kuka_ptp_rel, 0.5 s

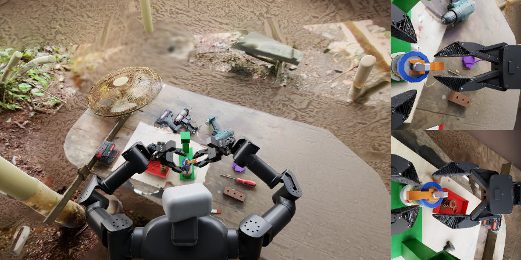R joints -62 -49 61 -103 -38 32 58, 454 -37 163, -5 76 -64, 100 7 0, 35. L joints -49 43 -46 -113 30 51 -52, 451 7 150, 5 -76 -64, -100 -7 0, 80. Camera -123 -17 1357, 55 -2 -83, 0 -100 2

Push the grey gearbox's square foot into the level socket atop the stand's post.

R: PTP_REL {A1 -4.39, A2 -4.27, A3 -3.08, A4 -2.12, A5 -3.32, A6 3.51, A7 4.44}
R: GRIP(82.7)
L: PTP_REL {A1 -4.75, A2 4.19, A3 4.68, A4 -3.55, A5 4.71, A6 5.18, A7 -4.59}
L: GRIP(84.9)
